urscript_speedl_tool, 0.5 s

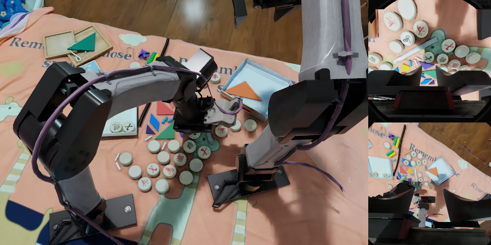R 156 397 449, -9 89 45, 98 -1 22, 87. L 21 665 317, 35 94 -5, -19 1 -98, 40. Camera 716, 0 90 44, 100 0 0

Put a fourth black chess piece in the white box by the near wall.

speedl(in_tool([0.000, 0.000, 0.000, 0.00, 0.00, 0.00]), a=5) # right
rq_move(0) # right
speedl(in_tool([0.010, -0.002, 0.013, 0.01, 0.00, 0.02]), a=5) # left
rq_move(140) # left
